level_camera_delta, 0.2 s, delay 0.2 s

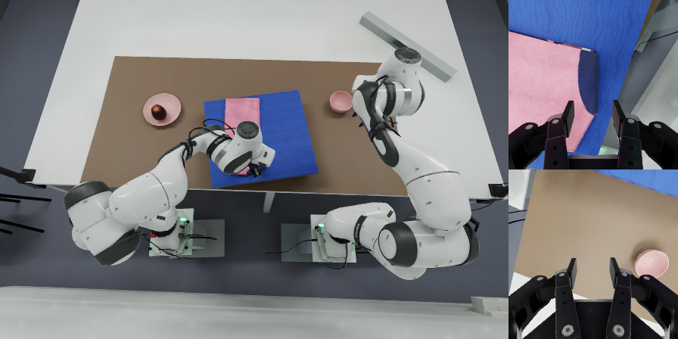R 411 878 515, 0 100 1, -40 0 92, 47. L -12 1025 363, 3 100 -1, 38 -2 -92, 49. Camera 1179, 0 94 33, 100 0 0

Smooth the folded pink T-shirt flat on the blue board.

R500500500500500500499 L491505508502500504499
